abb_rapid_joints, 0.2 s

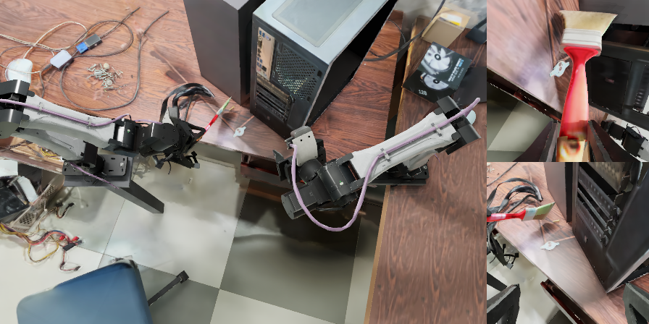R joints 115 100 82 -68 59 86, -5 -117 222, 77 39 -51, 46 -89 0, 74. L joints -89 77 30 6 -26 -114, 79 135 110, 45 -67 -59, 37 -46 80, 20. Camera -287 -6 979, 30 1 -95, 1 -100 -1
T_ROB_R: MoveAbsJ [114.8,99.6,81.9,-68.4,59.4,85.6], vmax, fine, tool0;
T_ROB_R: g_MoveTo 74.4;
T_ROB_L: MoveAbsJ [-89.4,76.8,30.0,5.8,-26.4,-114.1], vmax, fine, tool0;
T_ROB_L: g_MoveTo 20.3;

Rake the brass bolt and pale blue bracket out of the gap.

T_ROB_R: g_MoveTo 75.2;
T_ROB_L: MoveAbsJ [-89.7,71.5,30.4,9.3,-25.1,-112.1], vmax, fine, tool0;
T_ROB_L: g_MoveTo 0.0;
